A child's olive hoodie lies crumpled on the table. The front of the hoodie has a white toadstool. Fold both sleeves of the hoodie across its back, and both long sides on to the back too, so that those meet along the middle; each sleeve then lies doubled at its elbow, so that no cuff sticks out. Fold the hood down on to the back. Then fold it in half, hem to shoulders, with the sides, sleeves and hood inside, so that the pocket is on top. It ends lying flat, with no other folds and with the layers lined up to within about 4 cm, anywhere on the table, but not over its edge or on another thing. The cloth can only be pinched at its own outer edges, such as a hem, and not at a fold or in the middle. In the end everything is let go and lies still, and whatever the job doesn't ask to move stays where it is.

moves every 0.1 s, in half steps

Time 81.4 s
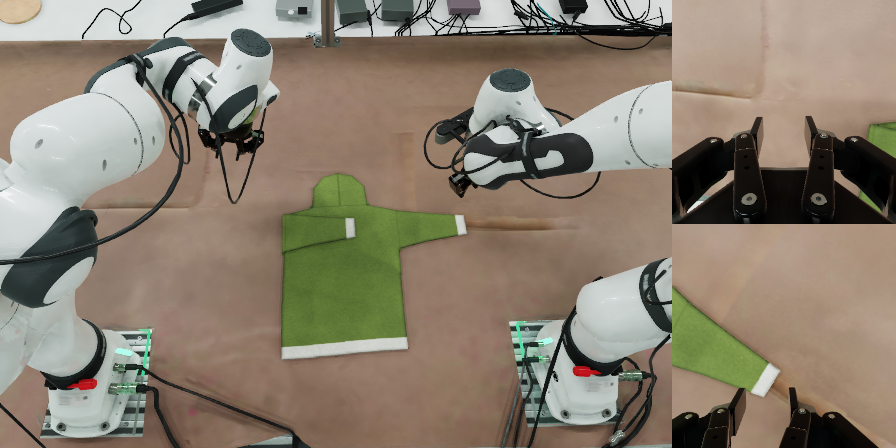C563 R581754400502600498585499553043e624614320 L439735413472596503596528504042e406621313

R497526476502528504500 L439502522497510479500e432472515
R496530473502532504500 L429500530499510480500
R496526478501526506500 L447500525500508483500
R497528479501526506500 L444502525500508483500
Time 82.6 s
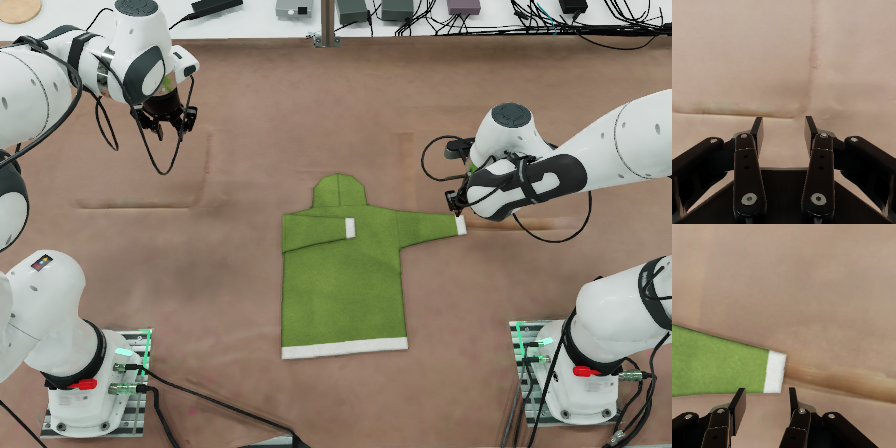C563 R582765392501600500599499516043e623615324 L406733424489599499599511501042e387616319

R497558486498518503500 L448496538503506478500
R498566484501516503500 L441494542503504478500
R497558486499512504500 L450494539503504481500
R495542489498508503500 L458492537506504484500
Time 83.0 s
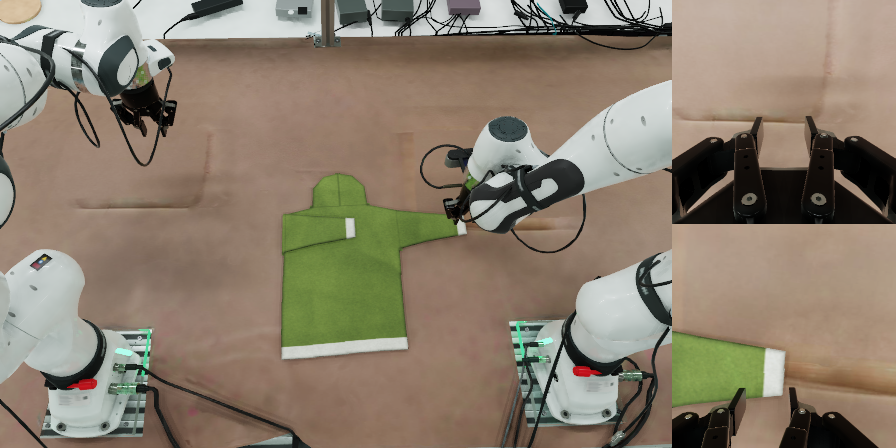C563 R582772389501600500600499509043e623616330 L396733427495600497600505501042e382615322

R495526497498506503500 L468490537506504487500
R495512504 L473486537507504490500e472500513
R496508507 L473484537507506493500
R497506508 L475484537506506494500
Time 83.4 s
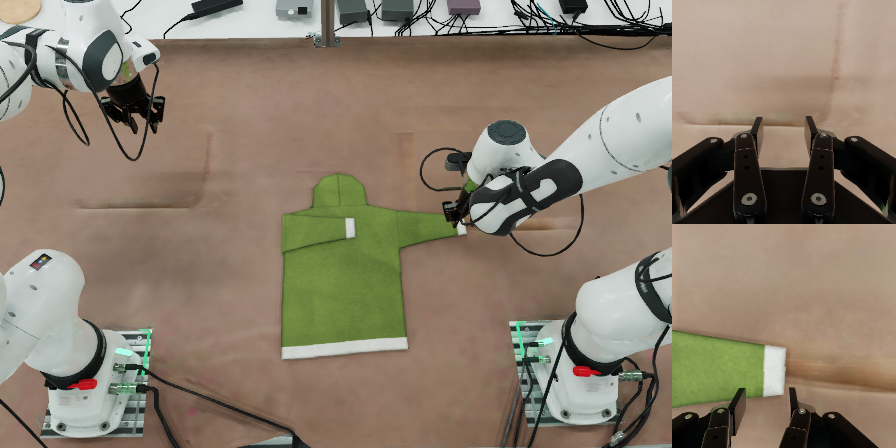C563 R582774388501600499600499507043e622617332 L391733430498600497600502502042e378615323

R497506508 L482486531506508494500
R497506508 L487488530505508496500
R496506507 L488488528505508496500
R496506507 L487486527505508496500
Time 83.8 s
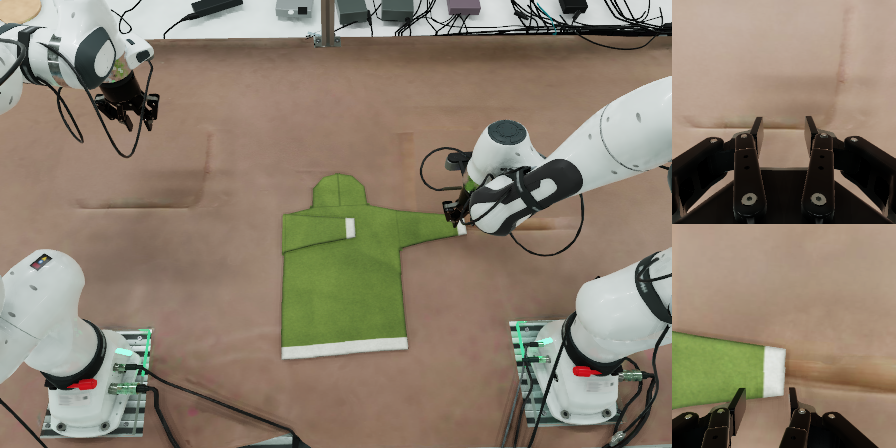C563 R582774389500600500600500507043e622617332 L388733431499600497600501502042e376615325

R497506505 L485486529505506496500
R495506504 L488486525505506496500
R495506504 L492486523505506496500
R495506504 L497488519504506498500
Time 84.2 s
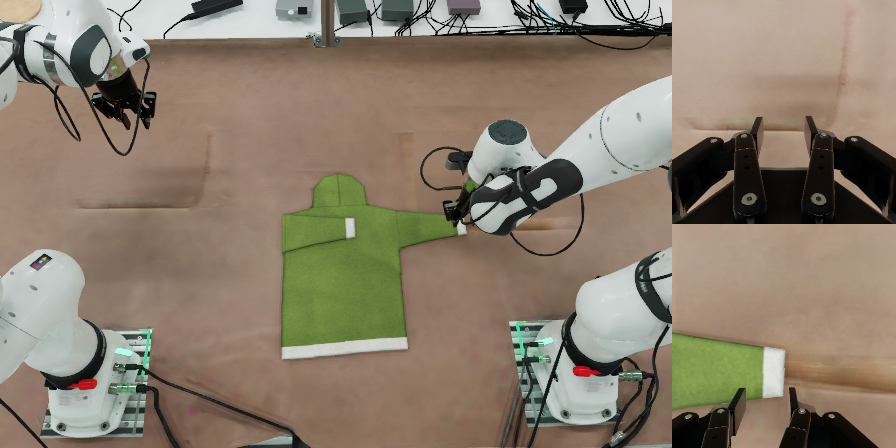C563 R582774389500600500600500507043e623617332 L386733432499600497600501502042e374616325

R495506504 L497488519506508499500
R495506504 L498486518506508499500
R494506501 L498486518506506499500
R494506501 L498486518506506499500
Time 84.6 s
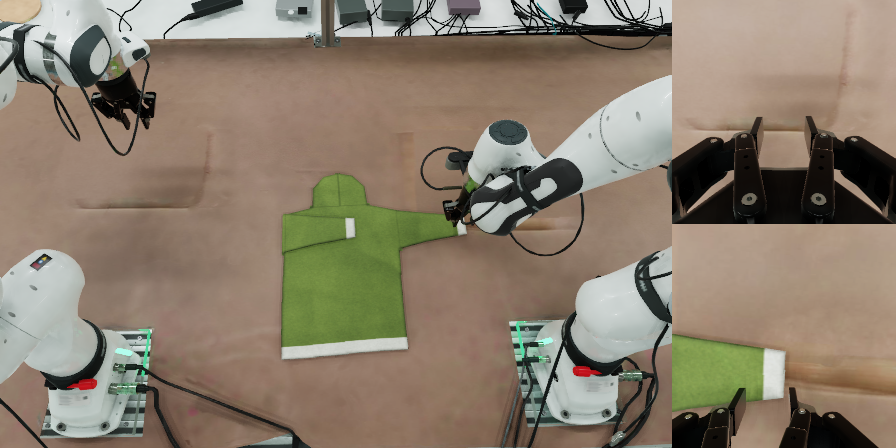C563 R582774389500600500600500507043e623617333 L386733432499600497600501502042e374616325

R494504501 L499486519506506499500
R496502502 L499486519506506499500
R496500502 L498486518506506499500
R496500502 L498486518506506499500
R496500502 L499486519506506499500
R496500502 L499486519506506499500
R496500502 L498486518506506499500
R496500502 L498486518506506499500
R496500502 L499486519506506499500
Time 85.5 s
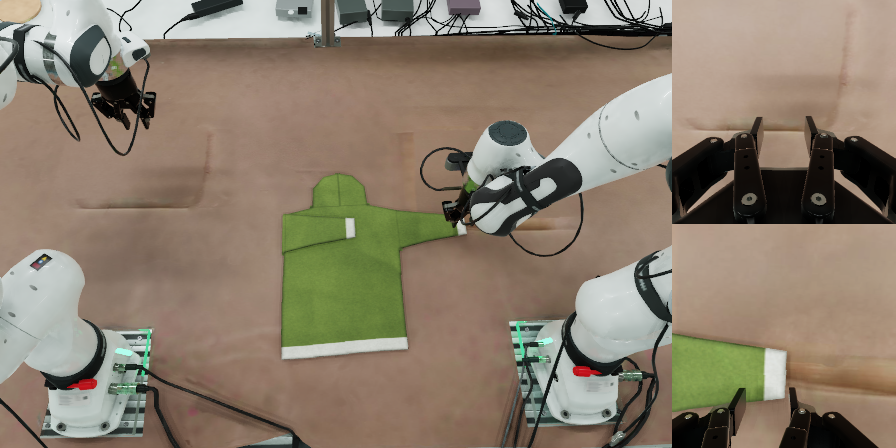C563 R581775389500600500600500507043e623617333 L386733432499600497600501502042e374616325

L499486519506506499500
L499486519506506499500
L498486518506506499500
L498486518506506499500
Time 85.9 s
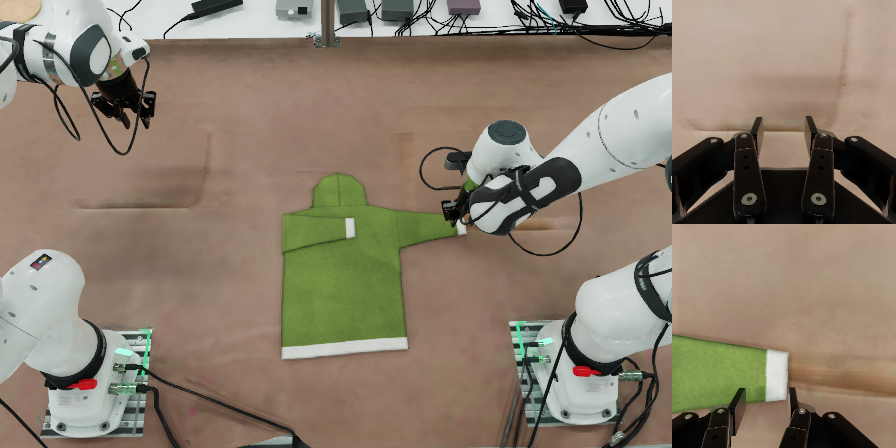C563 R581775389499600500600501507043e622617334 L386733433499600498600501502042e374616325

L499488516504506498500
L498490513504506498500
L499492512504506498500
L499492512504506498500
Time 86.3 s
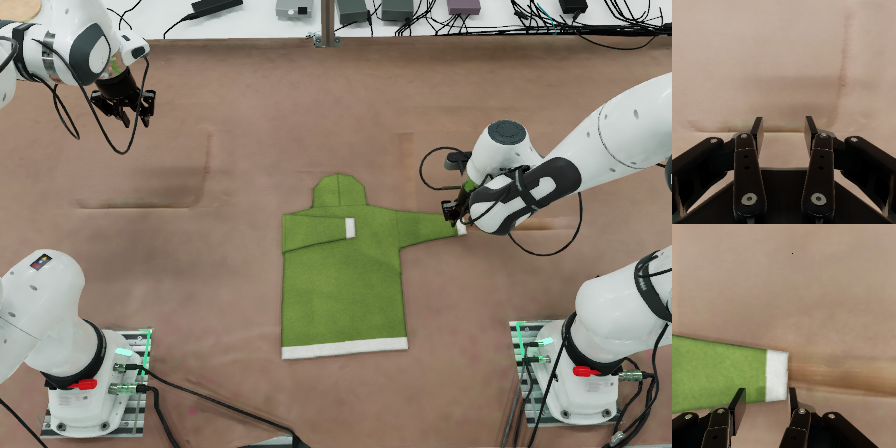C563 R581775389499600500600501507043e623617334 L386732433499600498600501501042e374616325

L499492512504504498500
L499492512
R504516505 L499492512
R508532510 L499492512
R506540509 L499492512
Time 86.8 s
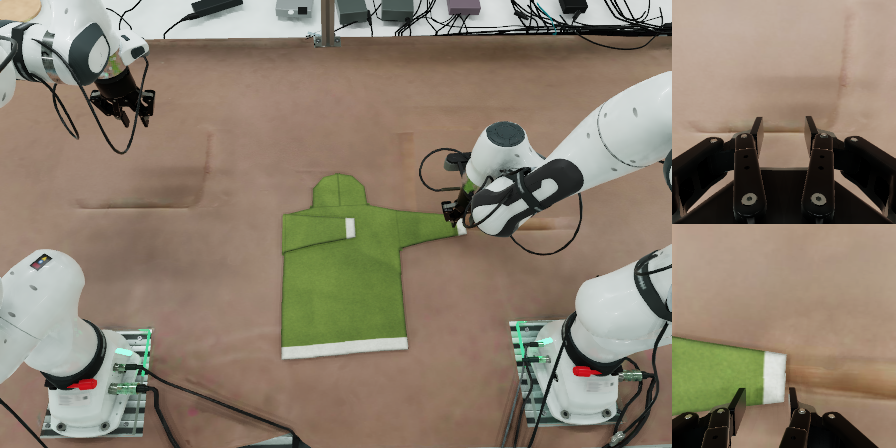C563 R582776390501600500600499507043e623618336 L386732433499600498600501501042e374616326

R503544507 L502494511
R499536504 L504496508
R497524505 L507498504
R495512504 L506498502
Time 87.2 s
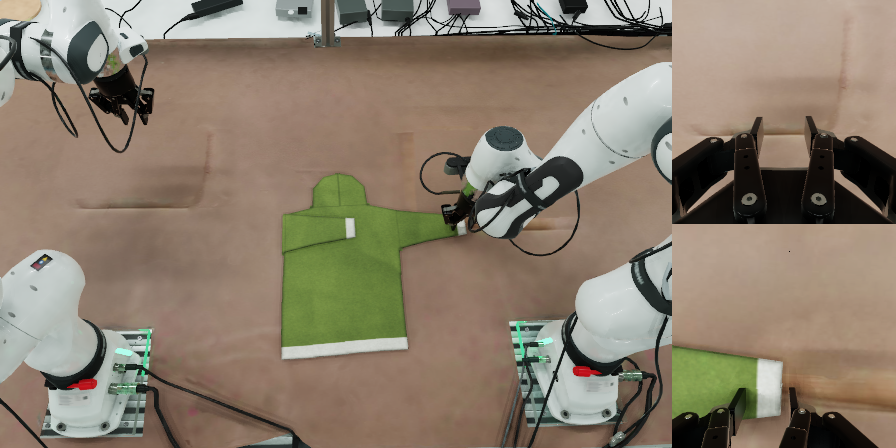C563 R582781390500600499600500507043e623620343 L386732434500600499600500500042e374616326

R495502504 L504498501
R497500501502500501460 L503498502
R497502501502500501460 L503498502
R498502499502500501460 L504498501
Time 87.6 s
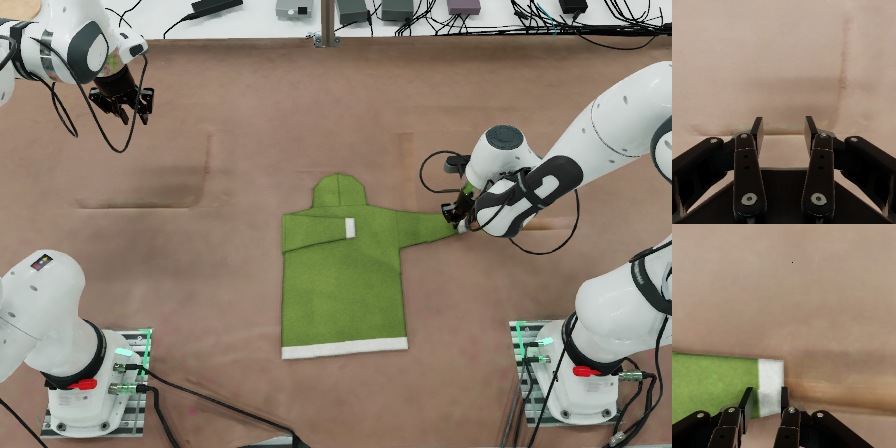C563 R583781391499600500600501506021e623620343 L385732434500600499600500499042e374616326

R499502494500500500471 L504500501
R494504491500500500487 L504500501
R494502491500500500487 L504500501
R496502492500500500487 L504500501
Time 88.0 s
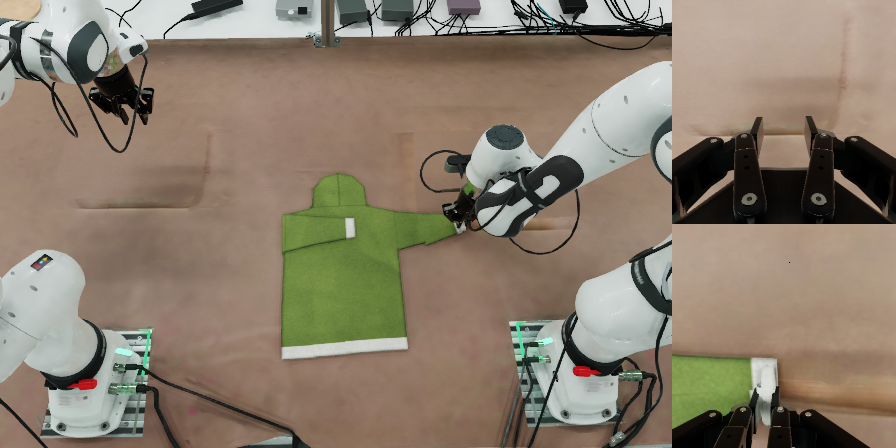C563 R583781391500600500600500506014e623620343 L386732434500600499600500499042e374616326

R496502492 L504500501
R496502492 L504500501
R496502492 L504500501
R496502492 L504500498
R498478492
R503454492
R506428494499500497490
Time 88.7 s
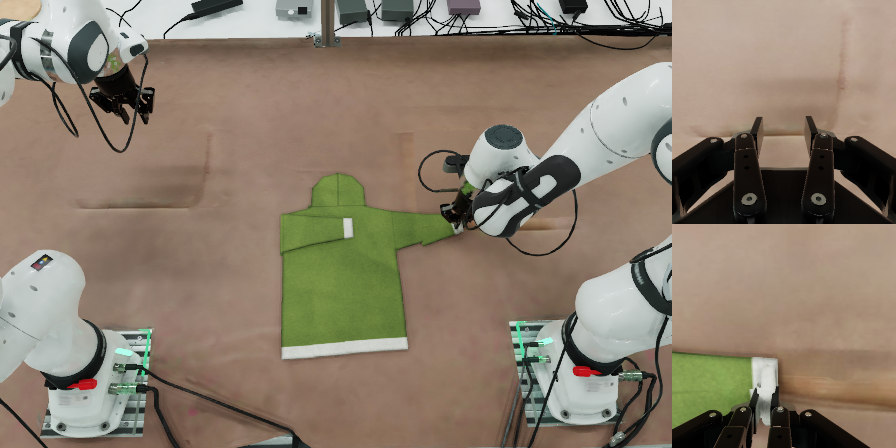C563 R581780390498600499600502505013e623619341 L386731435500600500600500499042e374616326

R515406496501498491490
R514384500503498485490
R508372498504498483490
R489362495505496482490
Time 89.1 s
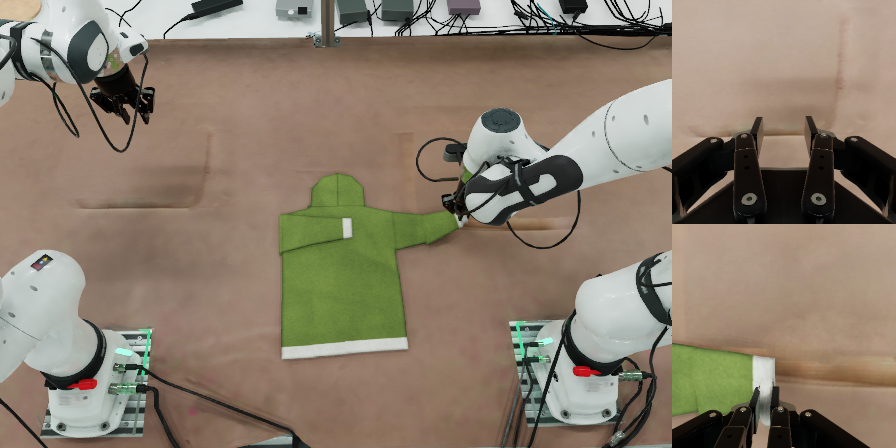C563 R581767391505600499600495504013e622615327 L386731435501600500600499499042e374616326

R472358491503496481490
R448360487503498481490
R430364486501502481490
R411380486501504481490
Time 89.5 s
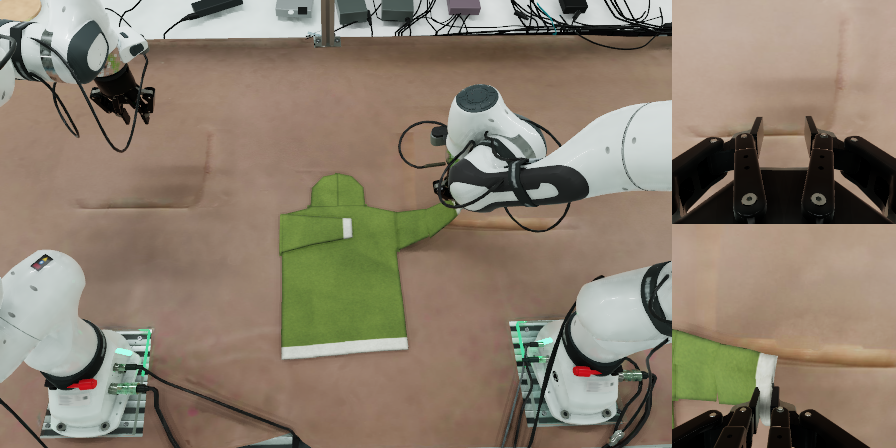C563 R573748390516599501599484505013e622614313 L386731435501600500600499499042e374616326

R398392487501504481490
R400418491500502483490
R404440493497502483490
R410460495494502484490
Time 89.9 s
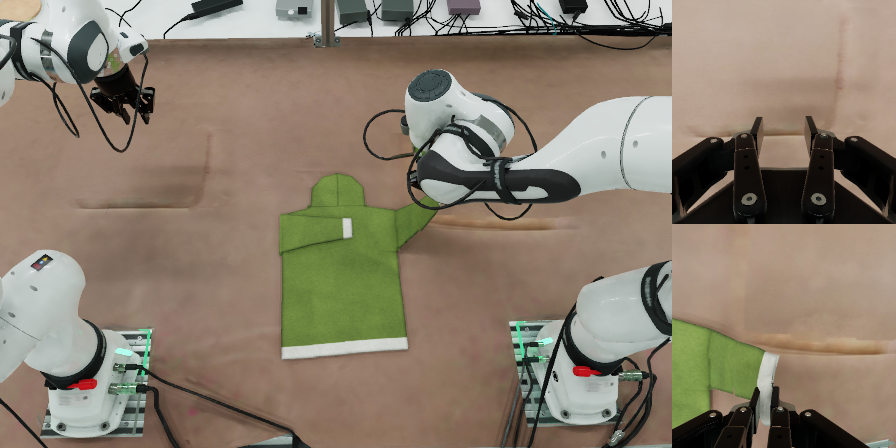C563 R559734388525597505597475503013e620614314 L386731435501600500600499499042e374616326

R407476498493502486490
R403484497490502486490
R401488496490502486490
R398496494490502486490
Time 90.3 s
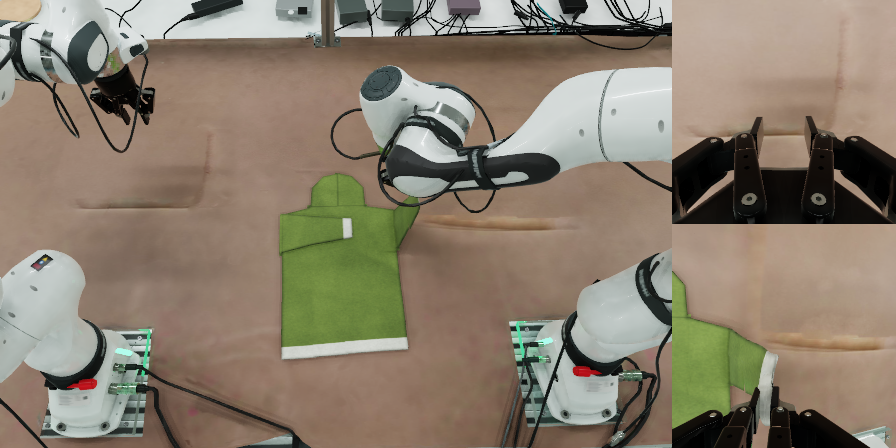C563 R546731388532594505595467502013e616617328 L386732434501600499600499499042e374616325

R395502495492502487490
R396506493493502486490
R398514494491502484490
R398520494491502484490
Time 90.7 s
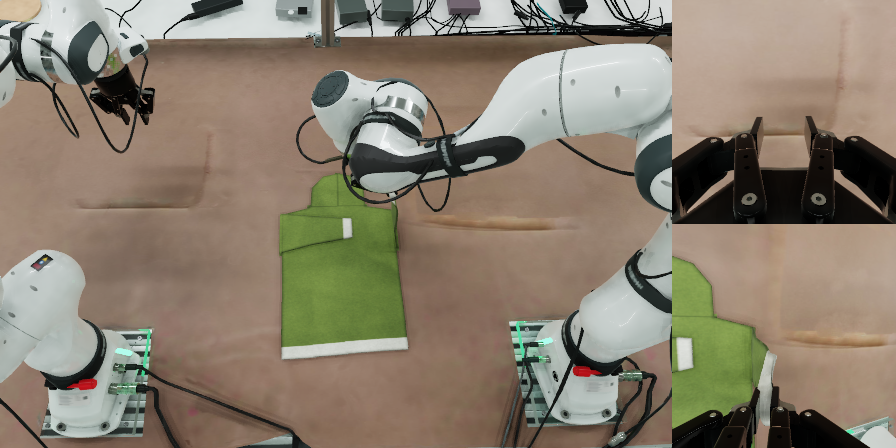C563 R531732387538592504592462502013e608624343 L386731434500600500600500499042e374616325

R402524495491500484490
R406534497492500483490
R408540496493500481490
R413542497495502482490
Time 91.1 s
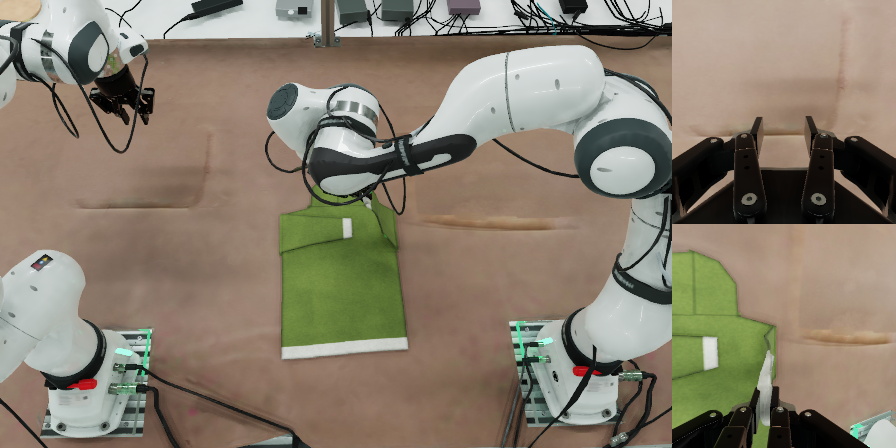C563 R518737386545589504589455502013e594637353 L386731434500600500600500499042e375616325

R420552497494502477490
R426560499494502469490
R436558498495502468490
R445566496495502475490
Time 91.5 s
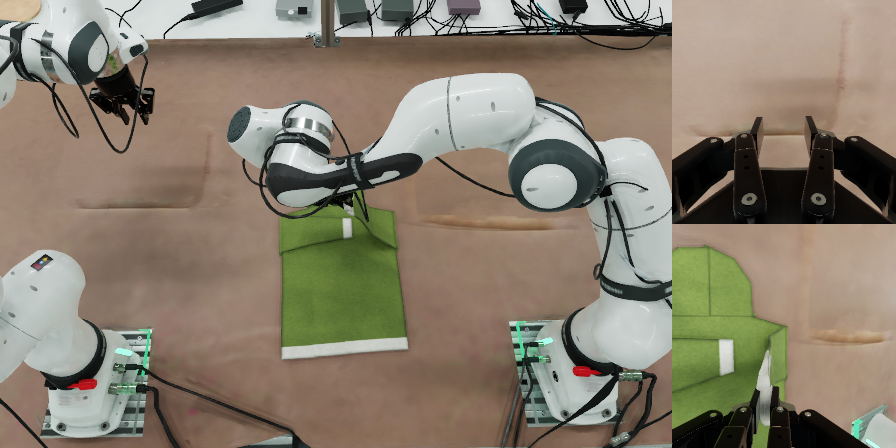C563 R509746386556582504582443501013e579653355 L386731434500600500600500499042e375616325

R456570494494502484490
R473546497494502491490
R487516501494500494490
R496490502495500497490
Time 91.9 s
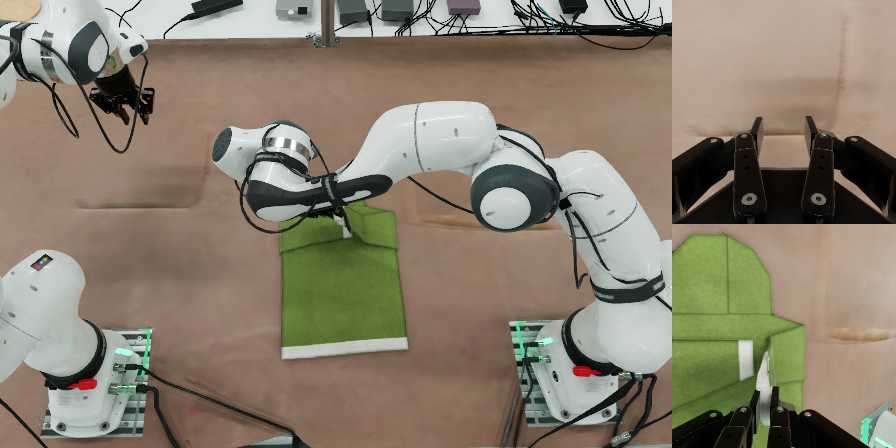C563 R504757386560580503580440500013e570666355 L386731434500600500600500499042e375616325

R500478500
R499474497494498498530
R499476494495496497530
R484448484493496510530
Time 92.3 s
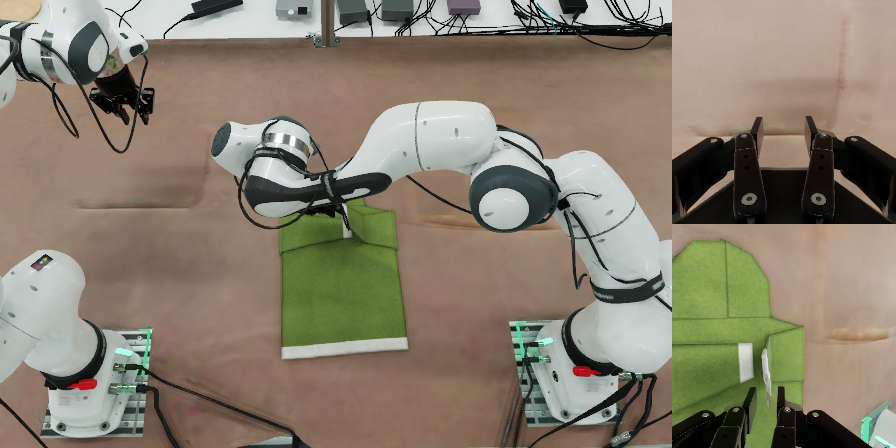C563 R504755387560580503580440499030e570666354 L386731434500600500600500499042e375616325

R467422478493494524520
R445428460494494534506
R436444445492496538500
R454468443492496530500
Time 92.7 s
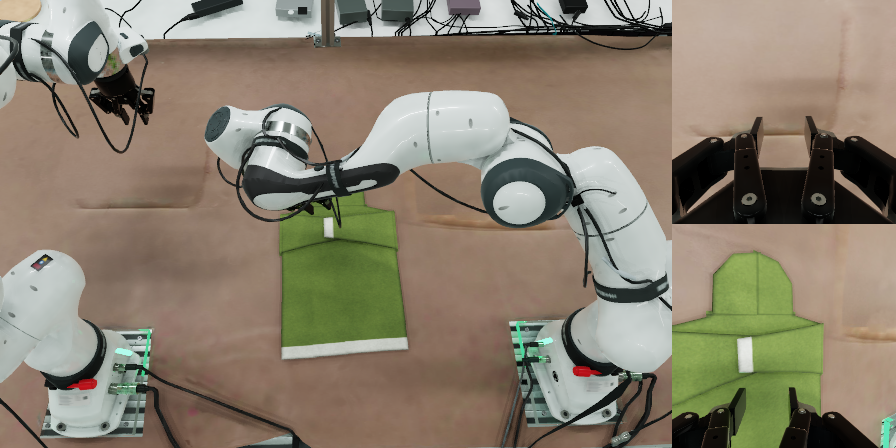C563 R493747385546589504589454500043e572660354 L386731434500600500600500499042e375616325

R459502436491498528500
R458528433492498530500
R466532439491498528500
R470538441491498528500
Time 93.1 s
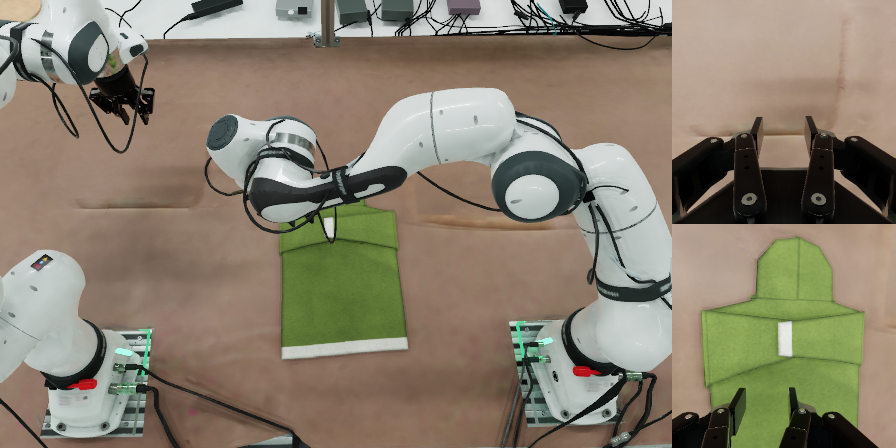C563 R483752378531595504595469501043e575657354 L386731434500600500600500499042e375616325

R471542442490498529500
R477536448492498526500
R483544450491498528500
R488546453494498527500
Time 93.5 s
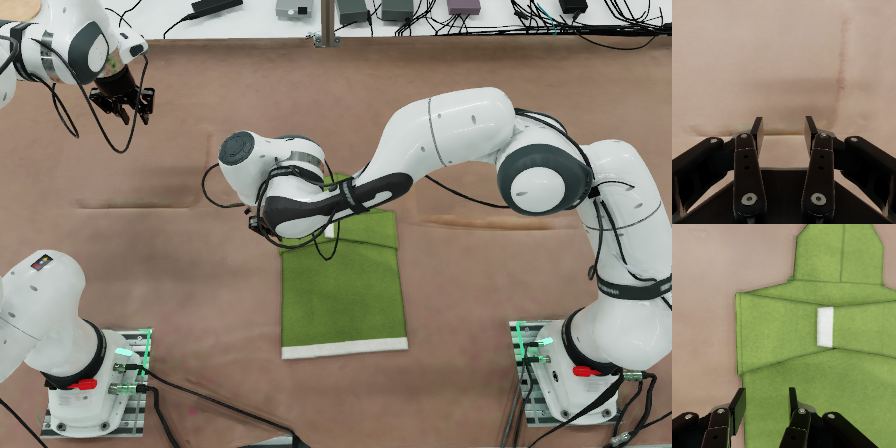C563 R475761373516599502599484502043e577656356 L386731434500600500600500499042e375616325

R492546458494500527500
R506526470496500517500
R513520477498498511500
R513514485500498507500
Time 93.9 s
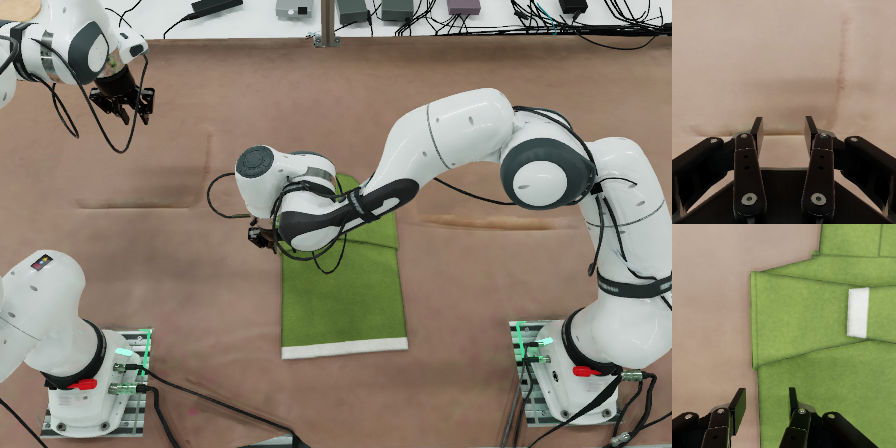C563 R472769368506600499600494502043e578655358 L386731434500600500600500499042e375616325

R511514488500498507500
R510516492501498506500
R511514495501498506500
R509514497
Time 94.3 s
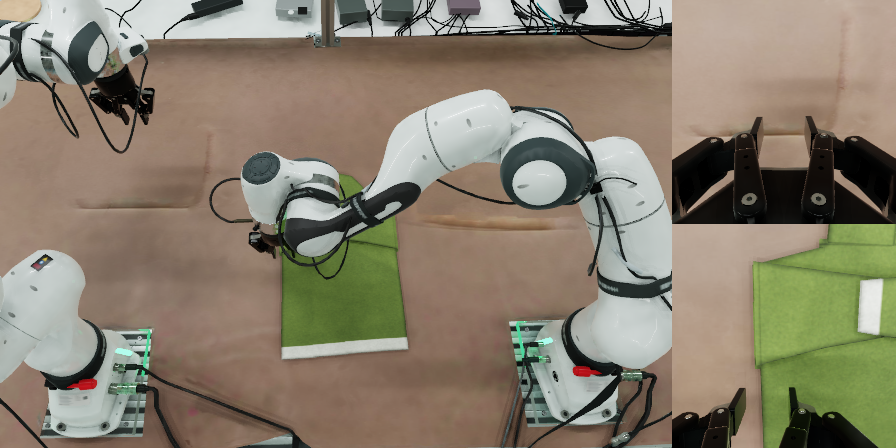C563 R472772367502600499600498502043e579656358 L386731434500600500600500499042e375616325

R508512496501498506500
R508514496
R506516494
R508512496
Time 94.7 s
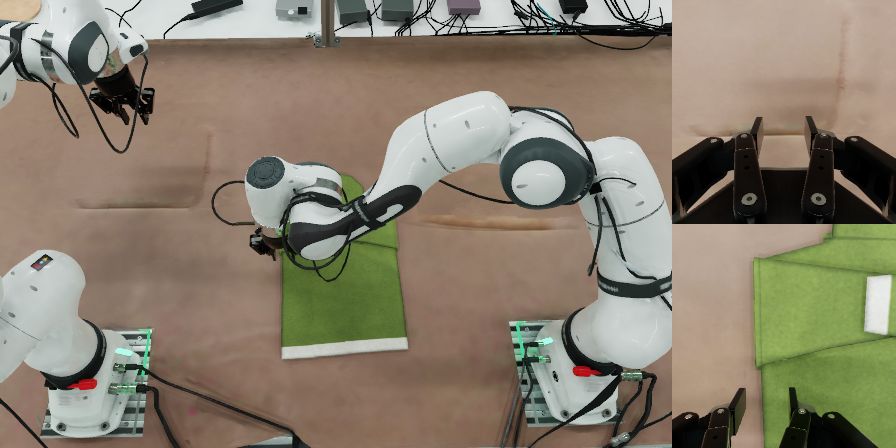C563 R471774367501600499600499502043e579656358 L386731434500600500600500499042e375616325

R507508497
R506502499
R506500499
R506498499
R506498499
R506498499
R506498499
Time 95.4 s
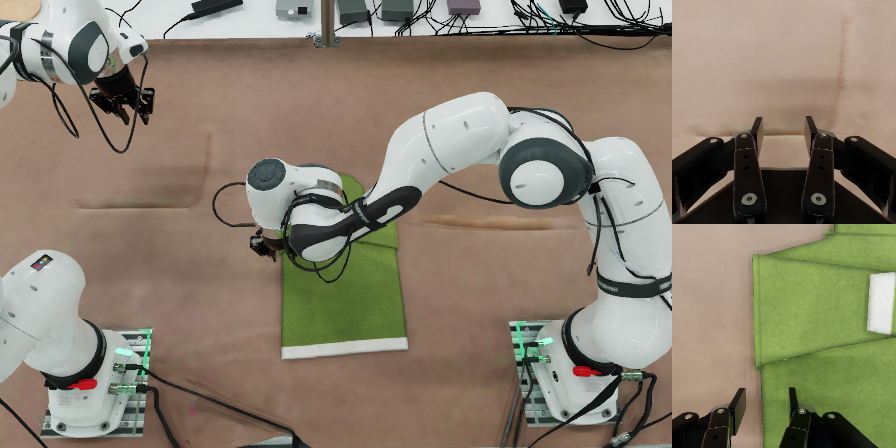C563 R471775366500600499600500502043e579656359 L386731434500600500600500499042e375616325

R507498500
R506496502
R505496503
R505494503
R505494503
R503494502
R503494502
R503494502
R503494502
R505494503
R503494502
R505494503
R503494502
R503494502
R504494501
R504494501
R504494501
R504496501
R497512493502498501500
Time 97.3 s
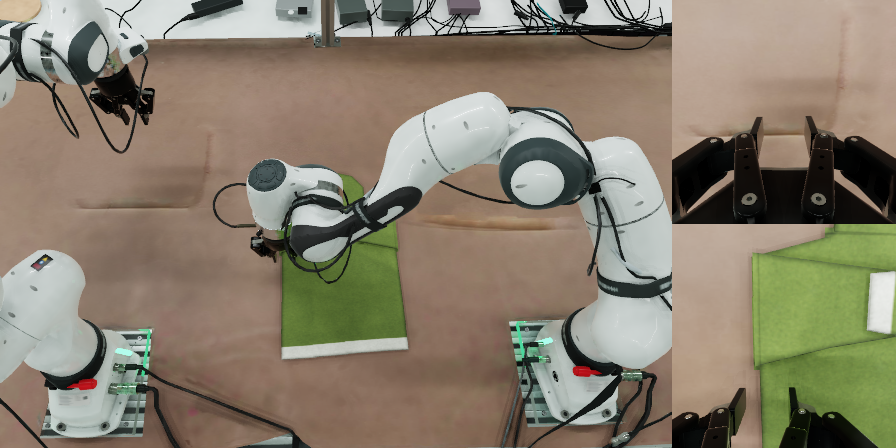C563 R472775366500600499600500502043e579656358 L386732434500600500600500499042e375616325

R488528485
R490536486
R489542488
R488534492
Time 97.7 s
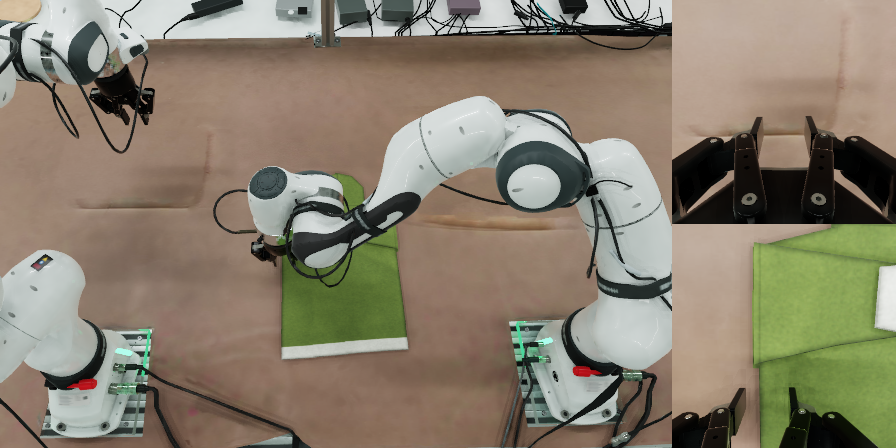C563 R472779365500600500600500504043e578657358 L386732434500600500600500499042e375616325

R491528496
R489518498
R488512499
R488510499499502502460
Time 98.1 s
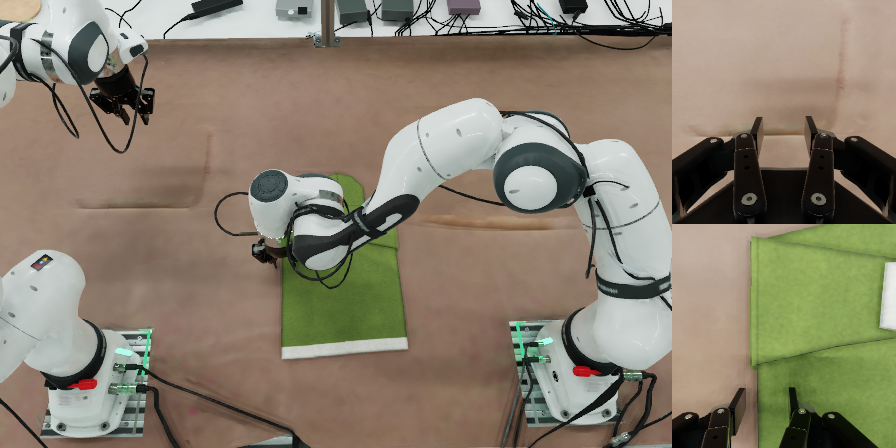C563 R472780364500600500600500504042e577658358 L386732434500600500600500499042e375616325

R488510499499500502460
R489510498497500501460
R489510498498502499475
R489510498498502499488
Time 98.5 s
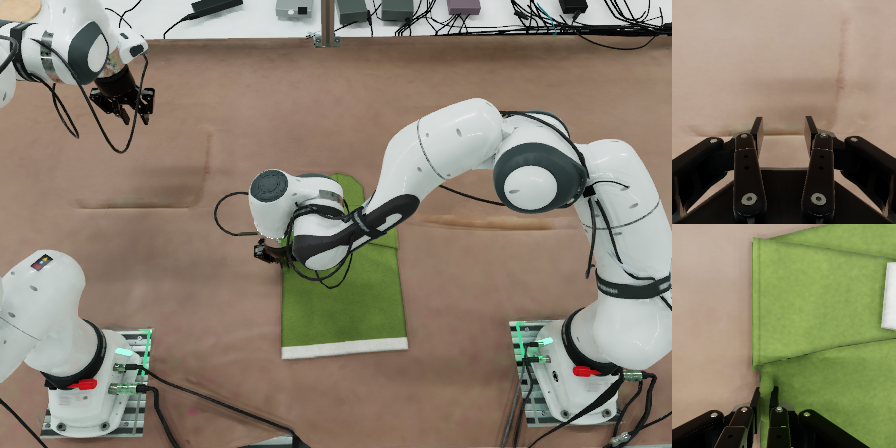C563 R472780364499600500600501504012e577658358 L386732434500600500600500499042e375616325

R489510498498502499488
R489510498498502499488
R489510498
R489510498
R491508499
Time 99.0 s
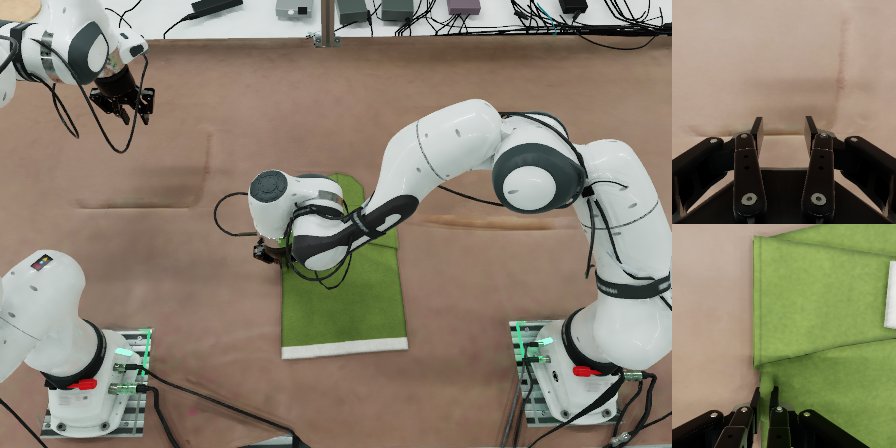C563 R471781364499600500600501504012e577658358 L386732434500600500600500499042e375616325

R493506500
R487482498499500504490
R479456498498500511490
R482432498498500521490
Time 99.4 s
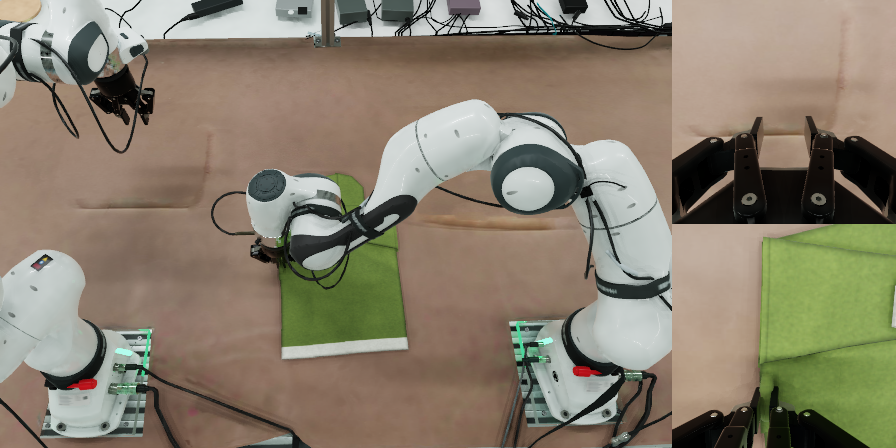C563 R468779364497600500600503504012e577658358 L386732434500600500600500499042e375616325

R489410498499500531490
R517400500498500535490
R549400499497500537490
R582410497498500535490
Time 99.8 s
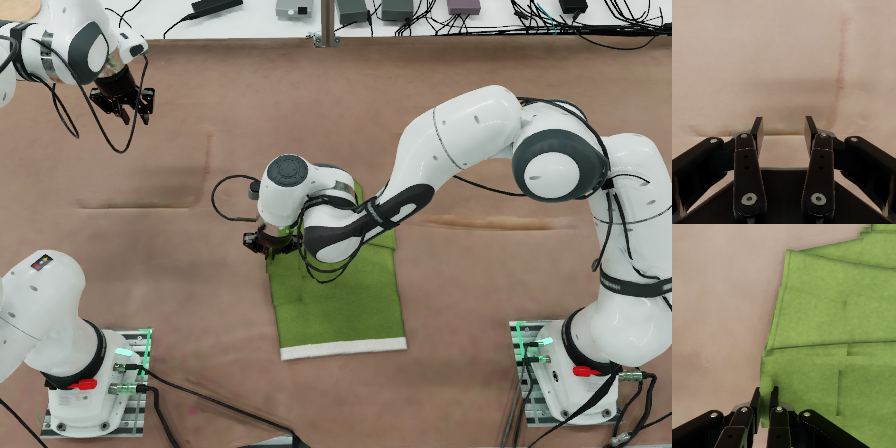C563 R464767365477597499597523503012e584651359 L386732434500600500600500499042e375616325

R603422494498498532490
R617440492499498531490
R624452492499498531490
R625468493500498532490
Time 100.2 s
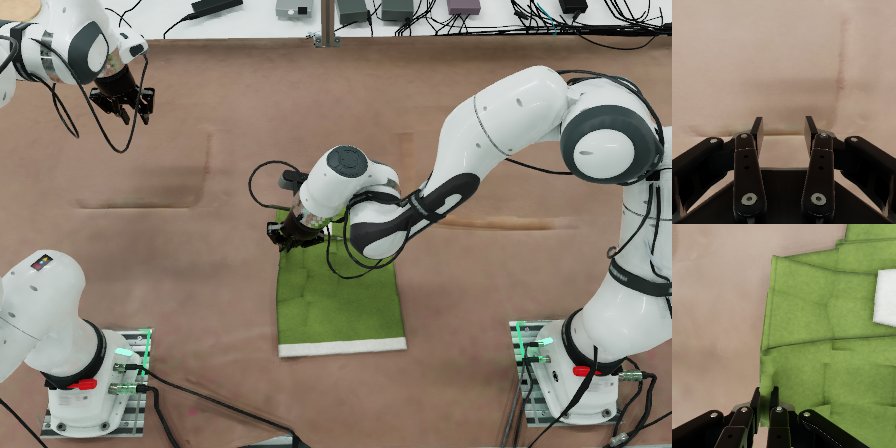C563 R474759366459591497591541502012e598640360 L386731434500600500600500499042e375616325

R627478494500498532490
R626492495502498530490
R624502499502498530490
R616514499503498531490
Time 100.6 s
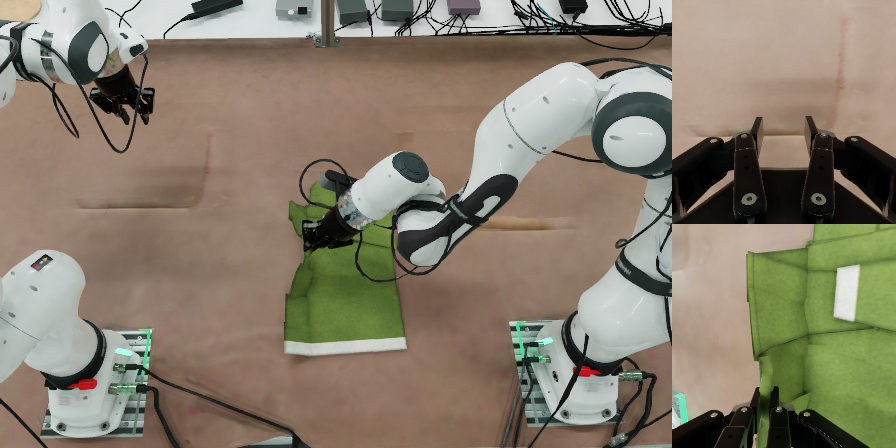C563 R487758365443582495582557500012e607635361 L386731434500600500600500499042e375616325

R611522503505498532490
R600530502507498529490
R587534500505498528490
R558524496505498518490
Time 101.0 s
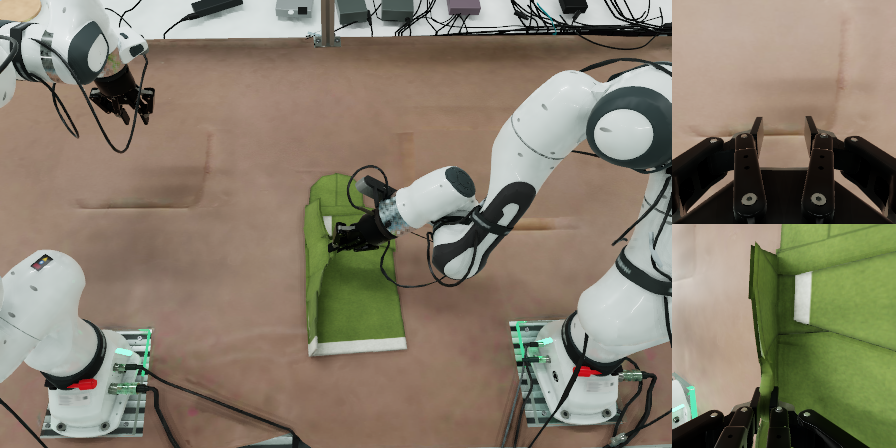C563 R501763366431573497573569500012e609637364 L386731434500600500600500499042e375616325

R533514493502496511490
R516504494504496505490
R510494499505498503490
R512490503506498502531
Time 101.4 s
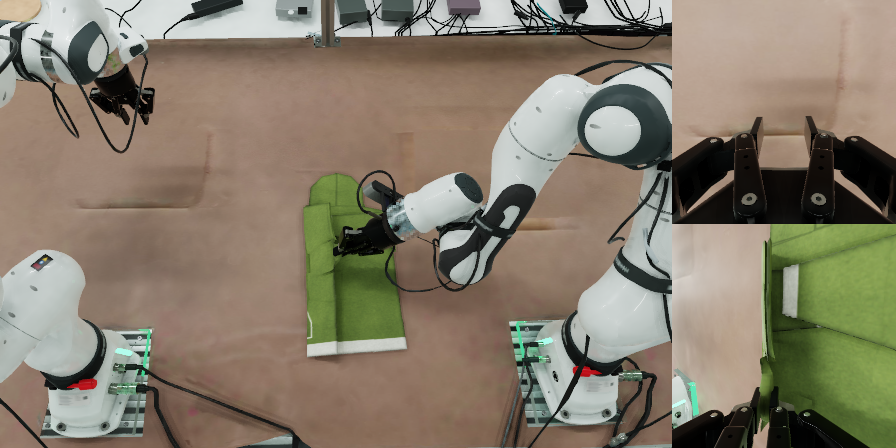C563 R502765365430571495571570500012e609639366 L386731434500600500600500499042e375616325

R514488504506498502531
R535464505506498494531
R557438505507498486520
R581428509507500471507
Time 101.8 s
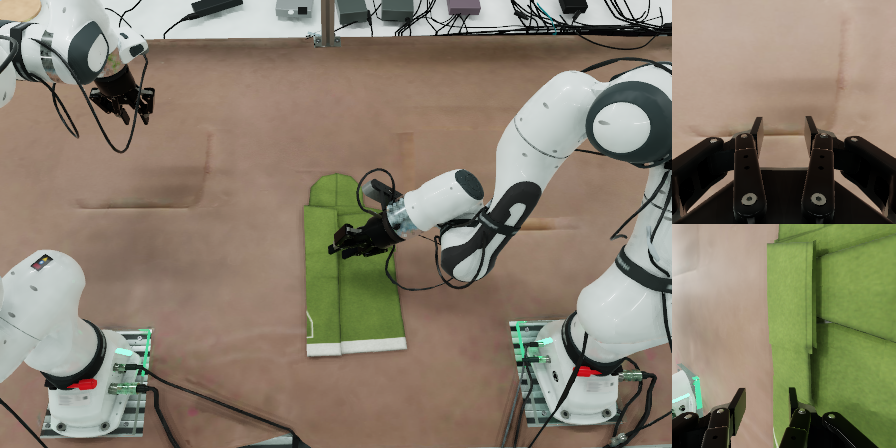C563 R502761364430571493571570501043e614637366 L386731434500600500600500499042e375616325

R601436515508502460500
R599458518511504462500
R606480514512504457500
R607496502508502455500
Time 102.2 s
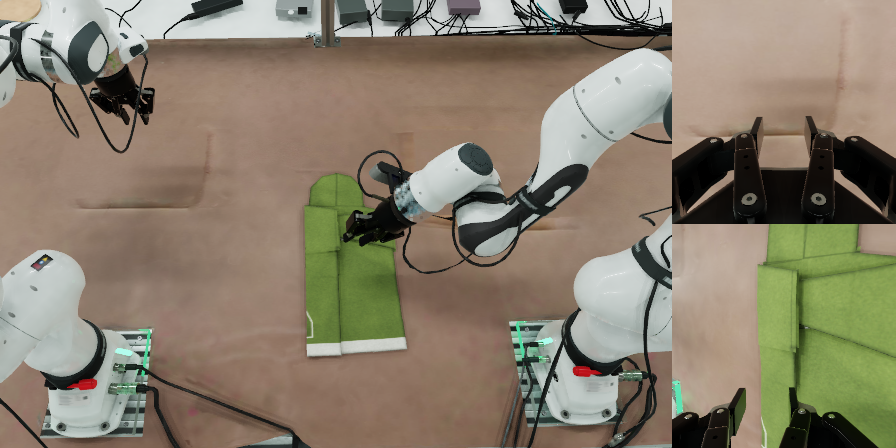C563 R513753368445583497583556503043e632630361 L386731434500600500600500499042e375616325

R608512493505502450500
R605524491502502451500
R592544485499502451500
R582560483496500452500
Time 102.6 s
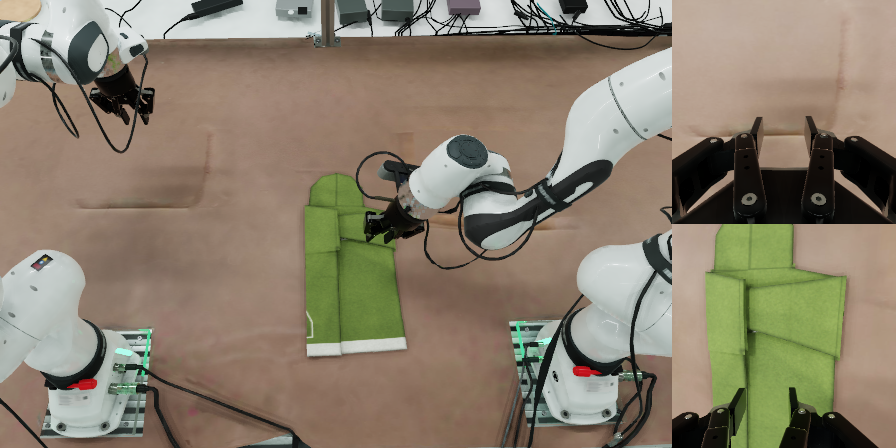C563 R526756369467594500594533503043e640627357 L386731434500600500600500499042e375616325

R567570482498498453500
R553568490498496456500
R537556498501496462500
R527546506503496471500
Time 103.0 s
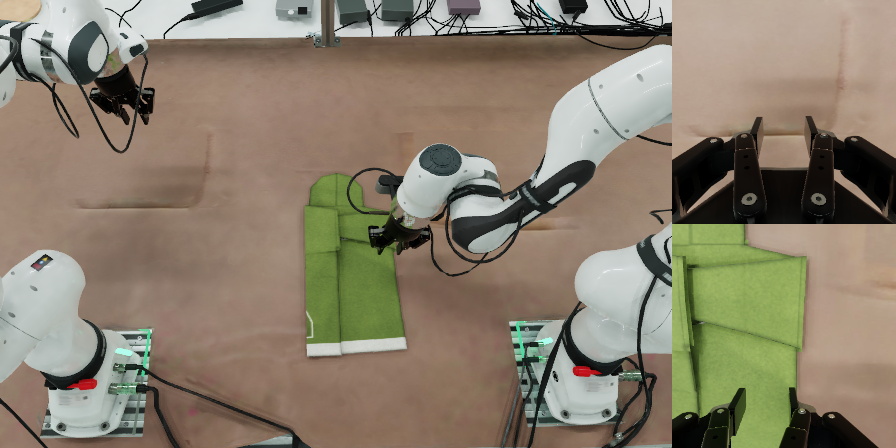C563 R533765366486599498599514503043e634628359 L386731434500600500600500499042e375616325

R523538508505498479500
R523532508504500483500
R524528507504500483500
R524522507504500486500
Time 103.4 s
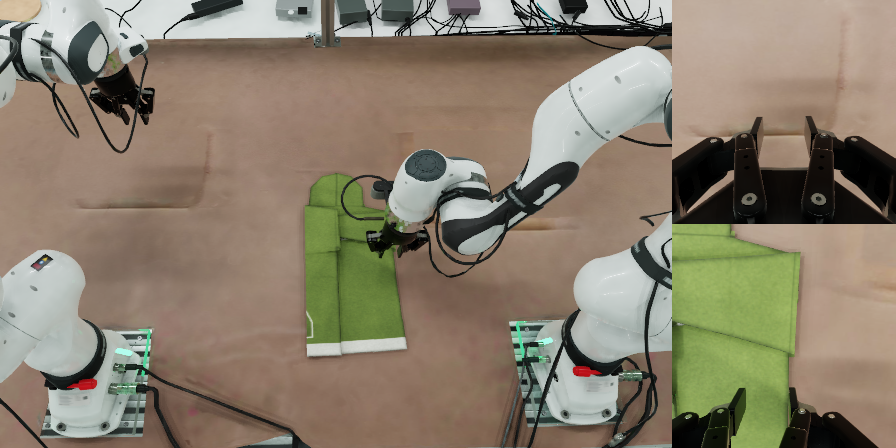C563 R534771366493600498600508504043e628630360 L386731434500600500600500499042e375616325

R520518506504500486500
R518518505505502489500
R519518503505502489500
R518516502504502491500
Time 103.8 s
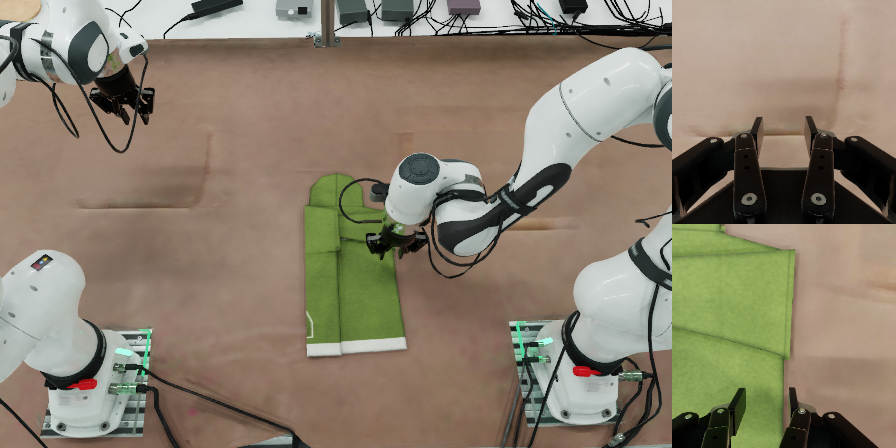C563 R535773366496600498600504504043e626630361 L386731434500600500600500499042e375616325

R517510504504500491500
R516504506504500493500
R513502506503500495500
R514502504
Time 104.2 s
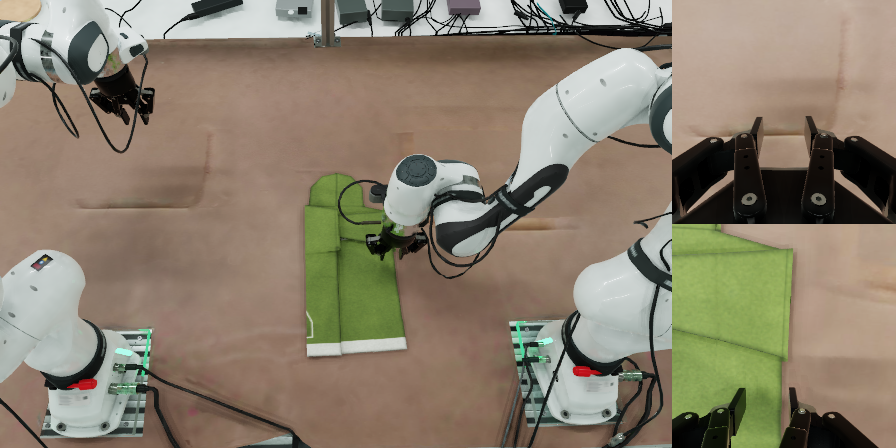C563 R536774367498600498600503504043e624630361 L386731434500600500600500499042e375616325

R514502504
R513502502
R513502502
R513502502
R513502502
R513502502
R511502502
R509500501
R506500502
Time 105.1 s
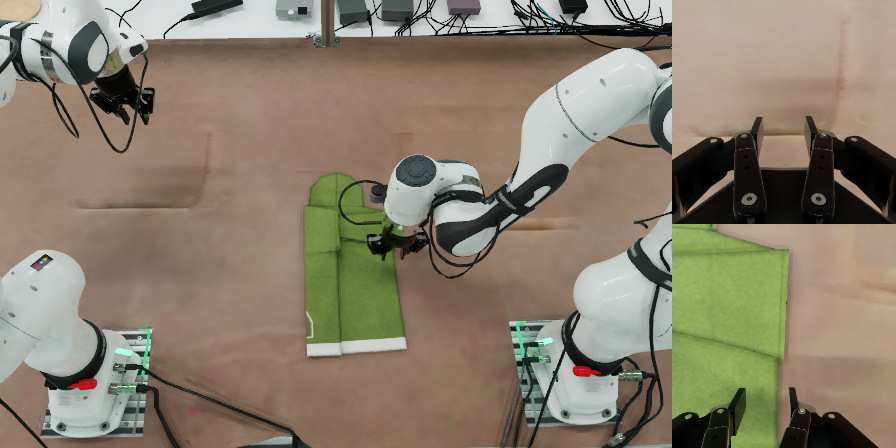C563 R536775367499600498600501504043e624630361 L386731434500600500600500499042e375616325

R506500502
R506500502
R506498502
R506498502
R506498502
R506498502
R506498502
R506498502
R506498502
R504498501
R504498501
R504500498
R504500498
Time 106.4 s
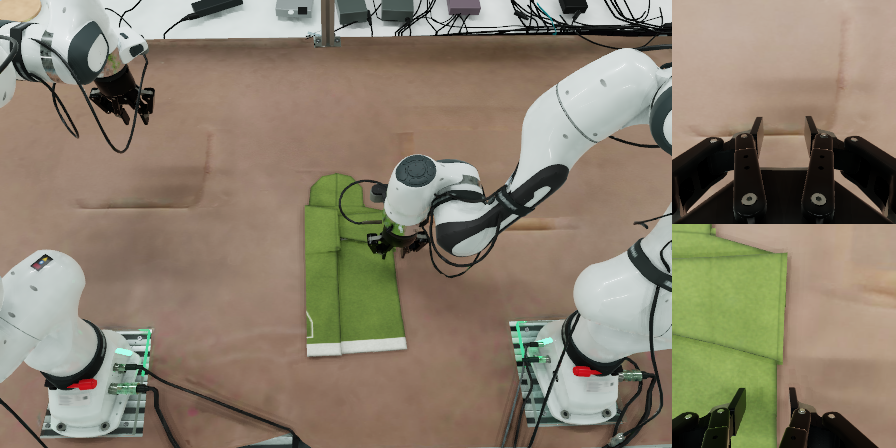C563 R537774367499600499600501504043e624630360 L386731434500600500600500499042e375616325

R505500496
R505502496
R496518495500502500500
R488534497500504500500
R488540497
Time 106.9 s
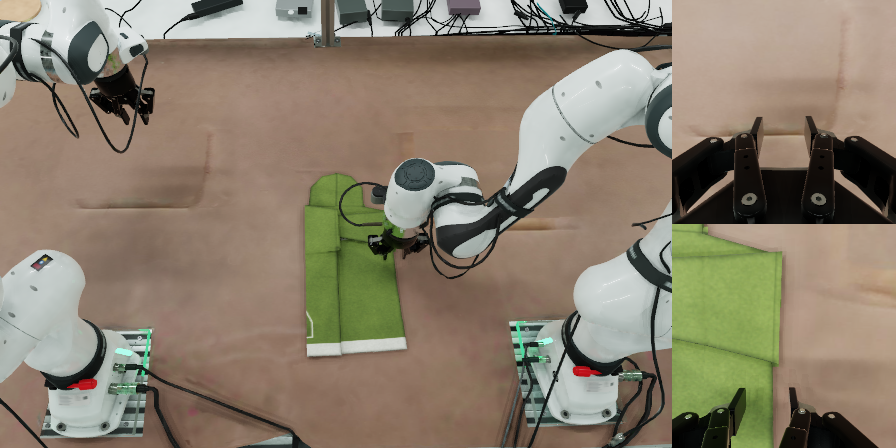C563 R538777368501600501600499503043e623630360 L386731434500600500600500499042e375616325

R482540495
R480530494495500504500
R480522494494500506500
R480516491494500506500
